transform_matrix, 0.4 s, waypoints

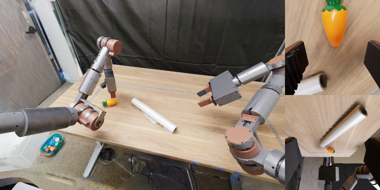R 665 -130 177, 0 67 -74, -100 1 0, 64. L 697 338 93, 1 0 -100, 85 53 0, 60. Base. Head 14 40. Camera 146 20 592, 74 18 -65, 24 -97 0
right matrix: -0.003 -1.000 0.005 0.665 -0.741 0.005 0.671 -0.130 -0.671 -0.001 -0.741 0.177; gripper: 0.064
left matrix: -0.530 0.848 0.006 0.697 0.848 0.530 -0.004 0.338 -0.007 0.003 -1.000 0.093; gripper: 0.060
base: 0.000 0.000 0.000
head: 0.248 0.697

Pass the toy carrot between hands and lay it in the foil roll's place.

right matrix: -0.003 -1.000 0.007 0.665 -0.741 0.007 0.671 -0.130 -0.671 -0.003 -0.741 0.177; gripper: 0.063
left matrix: -0.578 0.816 0.005 0.693 0.816 0.578 -0.004 0.358 -0.006 0.002 -1.000 0.080; gripper: 0.072
